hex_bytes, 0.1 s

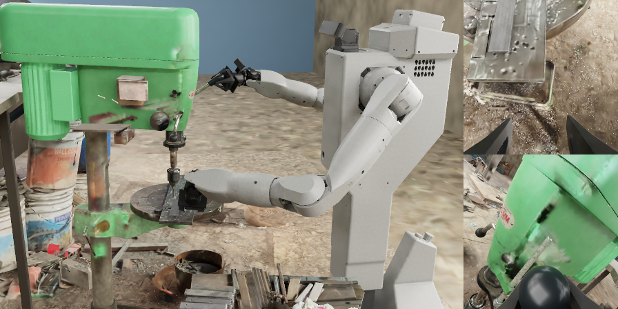R -70 336 2224, -71 -4 -70, -54 -61 58, 29. L -149 758 1832, -11 74 66, 99 12 3, 48. Camera 926, 0 28 96, 100 0 0

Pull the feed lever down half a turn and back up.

8398AC85F8038128EABB5800800800800800800758
